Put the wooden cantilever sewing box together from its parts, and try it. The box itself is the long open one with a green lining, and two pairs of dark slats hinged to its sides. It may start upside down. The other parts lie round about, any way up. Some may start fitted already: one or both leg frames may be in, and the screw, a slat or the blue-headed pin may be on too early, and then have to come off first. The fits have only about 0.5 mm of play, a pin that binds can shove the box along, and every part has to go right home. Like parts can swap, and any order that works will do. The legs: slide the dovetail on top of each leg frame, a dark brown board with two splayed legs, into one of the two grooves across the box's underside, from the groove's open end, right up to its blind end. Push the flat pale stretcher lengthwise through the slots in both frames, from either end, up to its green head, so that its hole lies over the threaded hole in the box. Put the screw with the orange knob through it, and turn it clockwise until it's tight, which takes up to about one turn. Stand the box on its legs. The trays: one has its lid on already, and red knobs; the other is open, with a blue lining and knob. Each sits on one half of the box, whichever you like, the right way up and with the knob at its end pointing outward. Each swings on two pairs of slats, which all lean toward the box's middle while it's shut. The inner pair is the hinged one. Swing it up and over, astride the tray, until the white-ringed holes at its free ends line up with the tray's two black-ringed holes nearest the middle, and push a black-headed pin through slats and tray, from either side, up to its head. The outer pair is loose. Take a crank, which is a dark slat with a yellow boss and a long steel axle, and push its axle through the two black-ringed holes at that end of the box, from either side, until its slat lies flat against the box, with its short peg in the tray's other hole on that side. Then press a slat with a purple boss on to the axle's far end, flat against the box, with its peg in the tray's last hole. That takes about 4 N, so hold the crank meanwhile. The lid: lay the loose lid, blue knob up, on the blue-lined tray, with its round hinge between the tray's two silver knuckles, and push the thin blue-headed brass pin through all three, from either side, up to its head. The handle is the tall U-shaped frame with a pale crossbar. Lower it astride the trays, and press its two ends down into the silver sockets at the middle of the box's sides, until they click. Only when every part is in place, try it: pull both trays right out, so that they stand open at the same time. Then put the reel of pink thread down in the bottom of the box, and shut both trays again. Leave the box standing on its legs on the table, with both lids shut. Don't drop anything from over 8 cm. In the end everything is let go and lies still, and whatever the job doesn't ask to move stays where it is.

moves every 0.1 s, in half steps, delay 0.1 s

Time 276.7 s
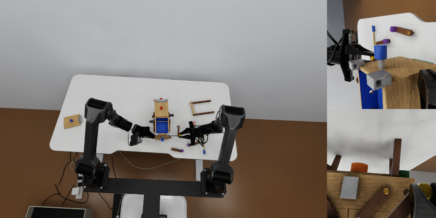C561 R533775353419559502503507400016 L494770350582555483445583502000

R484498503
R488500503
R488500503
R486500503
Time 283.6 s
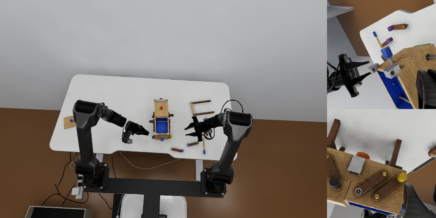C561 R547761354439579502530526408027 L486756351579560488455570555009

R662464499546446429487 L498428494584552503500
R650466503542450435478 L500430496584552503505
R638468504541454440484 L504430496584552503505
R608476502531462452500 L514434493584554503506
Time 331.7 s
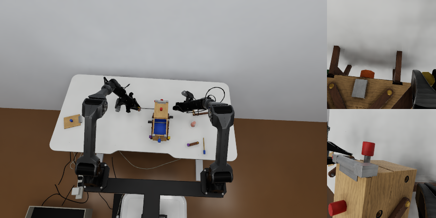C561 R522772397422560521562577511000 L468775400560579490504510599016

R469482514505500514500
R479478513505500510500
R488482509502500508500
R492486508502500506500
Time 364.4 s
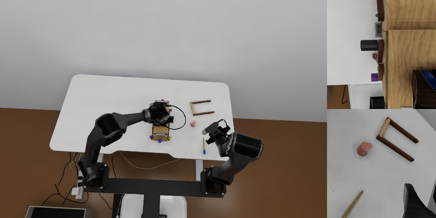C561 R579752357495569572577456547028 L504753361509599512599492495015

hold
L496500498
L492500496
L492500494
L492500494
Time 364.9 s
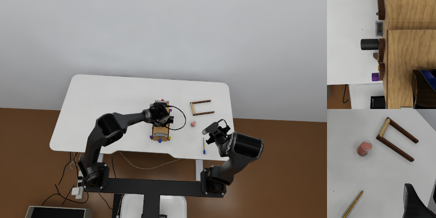C561 R579752357495569572577456547028 L504753360508599511600492494015

L494496496
L494496498
L496500498
L496504498
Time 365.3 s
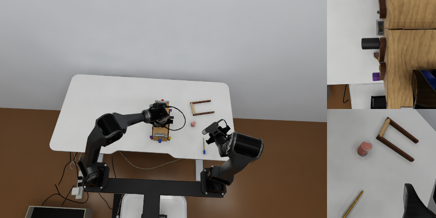C561 R579752357495569572577456547028 L504754360509599511599492494015

L496508498
L498510498
L498510498
L498510500
L496510498
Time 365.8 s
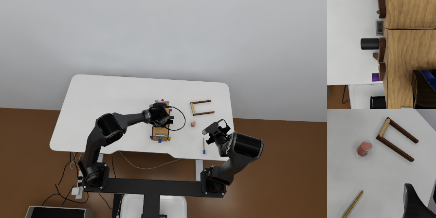C561 R579752357495569572577456547028 L504754360509599511599491494015

L496510498
L496508498
L496506498
L496506498
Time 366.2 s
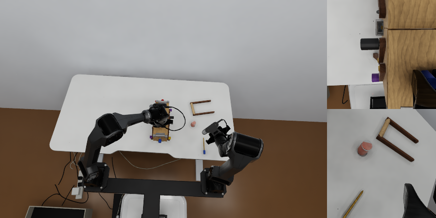C561 R579752357495569572577456547028 L504755360509599511599491494015

L496506498
L498504498
hold
hold
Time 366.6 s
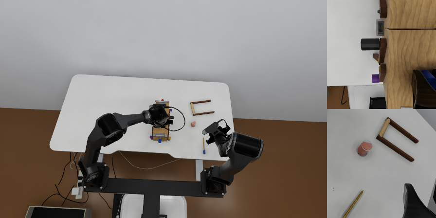C561 R579752357495569572577456547028 L504755360509599512599491495015

hold
L498502498500500500514
L498502500500500500514
L498502500500500500511
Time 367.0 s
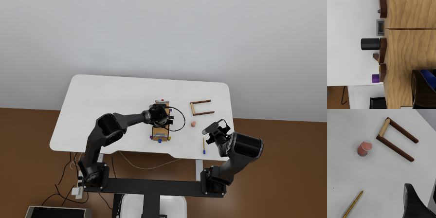C561 R579752357495569572577456547028 L503755360509599512600491495022

L502498504
L502496504
L502496504
L502496504
L502496504
L502498504
L502498504
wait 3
R499510490496506504500 L500484500
R497520482490512507500 L498470498
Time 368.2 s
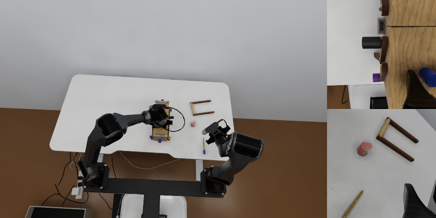C561 R579752356495569572577456547028 L503756359509599512600491495027

R494540464479526513500 L484444495500496500500
R493558450469536518500 L467422492500492500500
R492578432457548524505 L417442493496476502500
R491588420451556527505 L372474495494460502500
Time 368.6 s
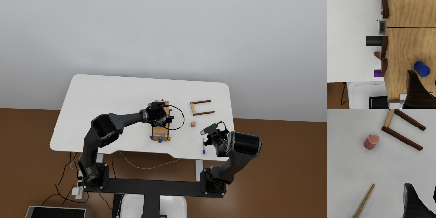C561 R577757352499576565585466541029 L502748360510598514599490497027

R489592414447560527500 L337506495492448502500
R487592415447562527500 L329518496492442502500
R488582423451556525500 L338516501494442498500
R488574437457552524500 L342516503496442498500
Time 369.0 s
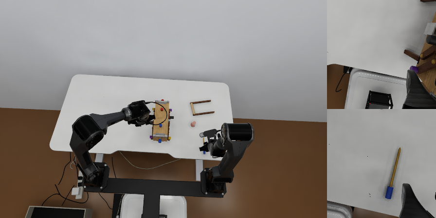C561 R575772338504591540598488518032 L476747359504599512597493524027

R489556453467540518500 L342516501496444498500
R490544465475530515500 L342518499496444498500
R495526480486516509500 L342518499496444498500
R497514490492506504500 L342518499496444498500
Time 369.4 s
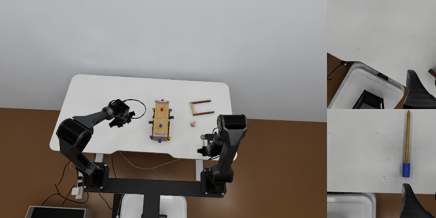C561 R573780330501597522600499496032 L447750361500599511582494557027

R498508498 L356516496496450498500
R500506502 L370514495496456498500
R500506500 L402512496496468498500
R500504500 L428510494498476498500
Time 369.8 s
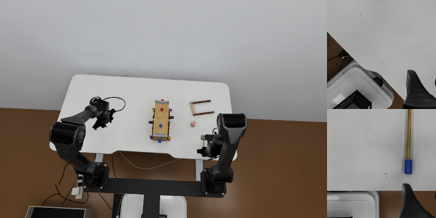C561 R573781329501598522600500495032 L427751361498600509565494576027

L459508492498486498500
L483508491496494498500
L495508490
L499506490
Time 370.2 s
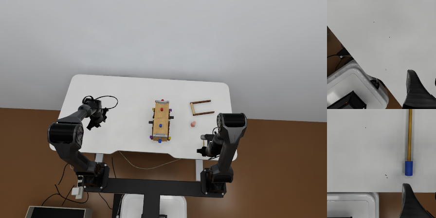C561 R573781330501598521600500495032 L420752362498599510559493580027

L501506490
L501506490
L499506490
L500506492
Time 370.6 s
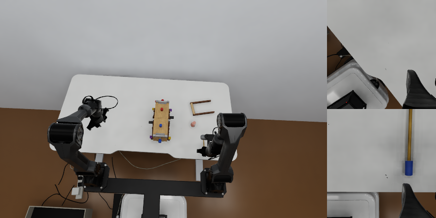C561 R573781330501598521600500495032 L420752362498600510559493580027

L500504494
L500504496
hold
hold
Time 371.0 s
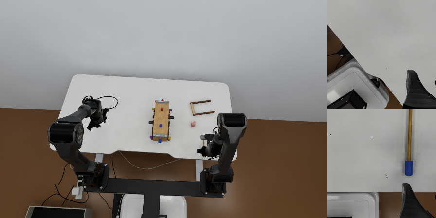C561 R573781330501598521600500495032 L420752361498600509559494580027

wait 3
R500510502
R500520506
R501536512
R501548522
R501554526506500500500
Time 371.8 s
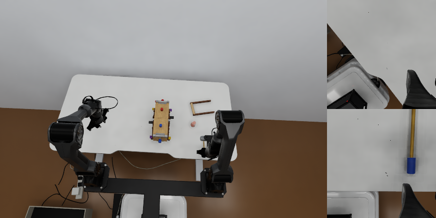C561 R573787329501598518600500496032 L420752361498600509559494580027

R501552526506500500500
R499542522506500500500
R499534518
R499518514
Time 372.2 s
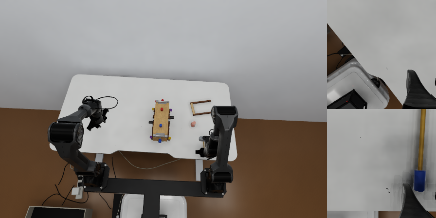C561 R574794331501598519600500496032 L420752361498600509559494580027

R499508512
R499500510
R498500508
R498498508
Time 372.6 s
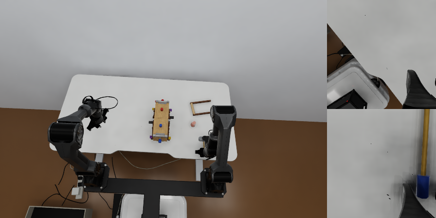C561 R574796332501598519600500496032 L420752361498600509559494580027

R498498508
R498498506
R498500504
hold
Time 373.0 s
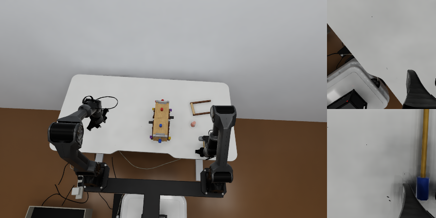C561 R574796333501598521600500496032 L420752361498600509559494580027

hold
hold
hold
R500500498500500500468
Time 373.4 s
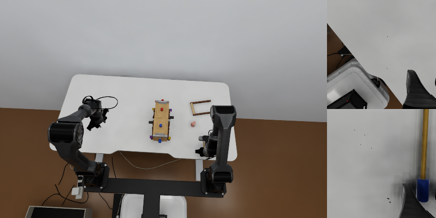C561 R574796333501598521600500496032 L420752361498600509559494580027

R502500500500500500468
R502500500500500500482
R500500498500500500490
R500500498500500500490
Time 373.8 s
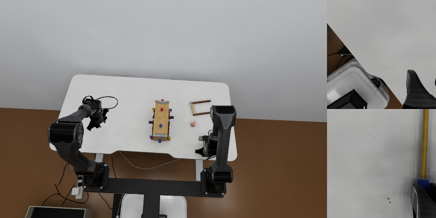C561 R574796333501598521600500496011 L420752361498600509559494580027

R500500500500500500490
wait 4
R500486498 L516492497504508496500
R500472498 L532484496507516490500
R492442500498486498490 L564468492513532481500
R484422497496472496490 L590452495520544473500
R470418498494446492490 L618438495526558464500
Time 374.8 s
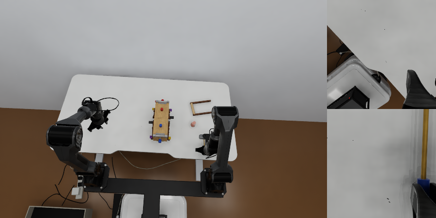C561 R573790335501597524600500498011 L425751359506599510566489574027

R462424498491428488490 L634432492530566460500
R454436503493416488490 L644426490532572456500
R450442507493412488490 L647424486532572456500
R445444513496412492490 L647424482532574456500
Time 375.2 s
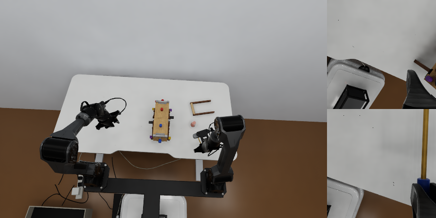C561 R566777336497598519590495544011 L448740358536591518582459539027

R441442519496412496490 L647424478530574456500
R439438520496412500490 L647422478529574454500
R437436520496410504490 L649418477531574454500
R433436520496410508490 L637418484530570456500
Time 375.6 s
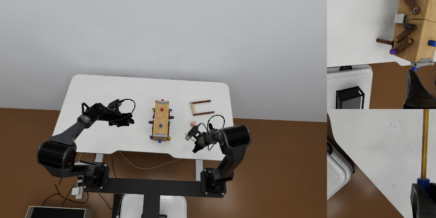C561 R558769339491598515563494577011 L467731354560579512579439504027

R431434520495410512490 L625428485528564460500
R433440516495420514490 L597444486520550469500
R435444512495428516490 L577454488517538475500
R446462505497454512490 L548468493511522485500
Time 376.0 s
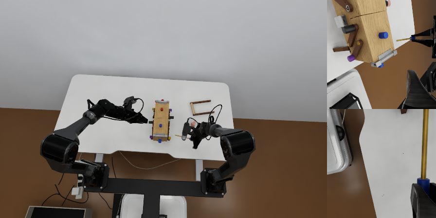C561 R547759344479598505517499599011 L486722352577564498560426471027

R456476503498474508490 L528478496506512492500
R474486499498490504490 L516484499504506496500
R484490501 L512486497502506496500
R492492500 L512486497502504496500
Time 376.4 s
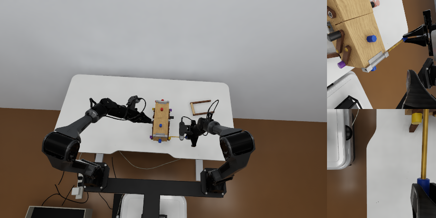C561 R542757344476597502505499600011 L488721352578562497558425467027

R494494498 L510486497502504496500
R496496498 L508488500
R496496498 L506492500
R496496500 L504496500
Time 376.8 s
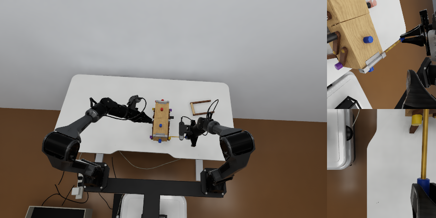C561 R542757344476597502504499600011 L489719352579561496556425466027

R496496500
hold
hold
hold
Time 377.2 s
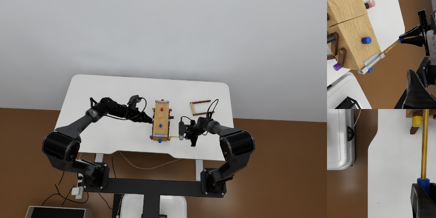C561 R541756344475597501504500600011 L490719352579561496556424466027

hold
R496498500 L498516498496500500495
R490498501500502502490 L494534496492500500495
R486498501 L490566495484500499489
R486498503 L483592491476498499492
R486500503 L477620487470496500489
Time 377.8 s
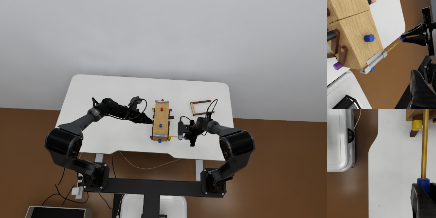C561 R540756344474597501505500600011 L490725352580560492555423469017

R486500503 L475634485466496500492
R492502502 L475642485466496500490
R496502504 L475642485466496498495
R496502504 L489624485470496498500
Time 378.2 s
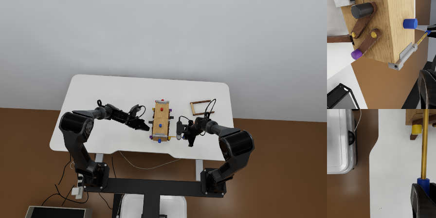C561 R538756344474597501506501600011 L486749350580557481556418487000

R498502504 L501608484472496498500
R498502506 L517564487482498499500
R500500506 L528526494492500498500
R500500504 L522502497
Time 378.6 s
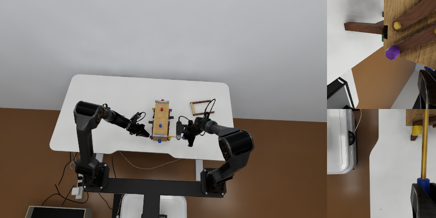C561 R538756344474597500506501600011 L488763348581554476555417498000

L512498499
L502502498
hold
L498502496
